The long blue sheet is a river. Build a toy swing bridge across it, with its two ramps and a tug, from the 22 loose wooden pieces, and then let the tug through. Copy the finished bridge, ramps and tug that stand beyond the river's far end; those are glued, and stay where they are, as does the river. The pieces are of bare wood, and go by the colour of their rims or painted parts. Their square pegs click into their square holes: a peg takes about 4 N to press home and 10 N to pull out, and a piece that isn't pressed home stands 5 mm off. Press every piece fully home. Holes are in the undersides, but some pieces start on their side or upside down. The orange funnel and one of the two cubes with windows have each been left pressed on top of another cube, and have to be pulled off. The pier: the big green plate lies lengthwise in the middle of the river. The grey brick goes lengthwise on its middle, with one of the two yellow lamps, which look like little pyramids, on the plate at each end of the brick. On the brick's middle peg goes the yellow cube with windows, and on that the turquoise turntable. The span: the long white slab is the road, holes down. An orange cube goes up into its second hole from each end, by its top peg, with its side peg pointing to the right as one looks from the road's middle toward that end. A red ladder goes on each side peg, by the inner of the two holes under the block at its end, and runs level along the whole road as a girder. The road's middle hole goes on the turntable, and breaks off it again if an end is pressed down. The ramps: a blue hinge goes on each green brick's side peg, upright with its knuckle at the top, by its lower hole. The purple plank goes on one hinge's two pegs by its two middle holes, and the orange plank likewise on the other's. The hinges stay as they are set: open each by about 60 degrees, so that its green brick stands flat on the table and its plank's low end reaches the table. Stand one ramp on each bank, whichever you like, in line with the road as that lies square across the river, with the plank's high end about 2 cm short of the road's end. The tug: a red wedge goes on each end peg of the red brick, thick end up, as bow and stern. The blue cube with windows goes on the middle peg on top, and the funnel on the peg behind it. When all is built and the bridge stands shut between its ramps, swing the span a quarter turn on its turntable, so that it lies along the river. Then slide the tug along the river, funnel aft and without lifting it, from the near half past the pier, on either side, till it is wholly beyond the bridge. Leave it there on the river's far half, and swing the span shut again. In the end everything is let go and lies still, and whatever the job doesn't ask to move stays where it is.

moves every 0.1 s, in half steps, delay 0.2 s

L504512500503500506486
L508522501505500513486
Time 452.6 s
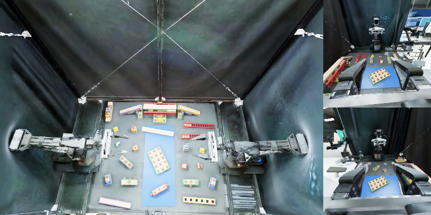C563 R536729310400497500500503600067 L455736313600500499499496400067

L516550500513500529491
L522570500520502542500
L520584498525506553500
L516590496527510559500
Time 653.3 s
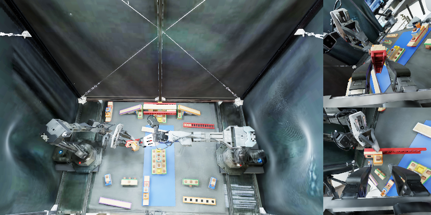C563 R470754322428569507567566533046 L459764324591504458466567434031

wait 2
R492508501
R482516502
R470526503
R462534502
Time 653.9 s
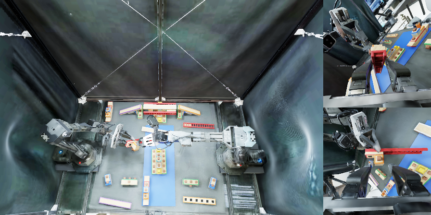C563 R468755322428569507567567533046 L459764324591504458466567434031

R468528503498502500500
R476520502
R488508501
R494502501
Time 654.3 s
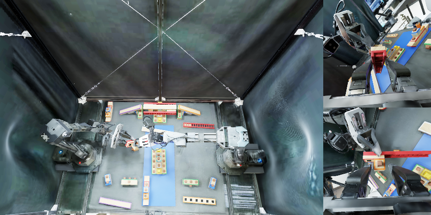C563 R463760322428569507567566533046 L459764324591504458466567434031

hold
hold
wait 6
R500500498500500500460
R500502498500500500460
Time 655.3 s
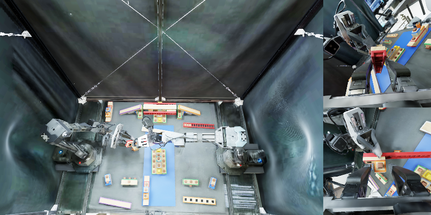C563 R462761323428569507567567532039 L459764324591504458466567434031

R500502498500500500468
R500500500500500500471
R500500498502500500471
R500498498502500500471
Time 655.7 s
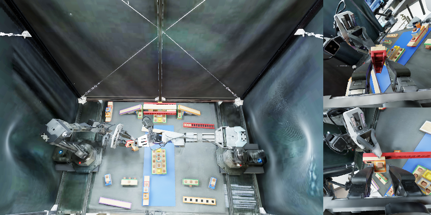C563 R462761323428569507567567532031 L459764324591504458466566434031

hold
hold
hold
hold
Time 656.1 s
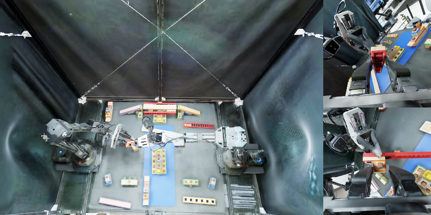C563 R462761323428569508567567532031 L459764324591504458466567434031

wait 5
L500500500500500500515
L500500500500500500515
L500500502500500500513
hold
hold
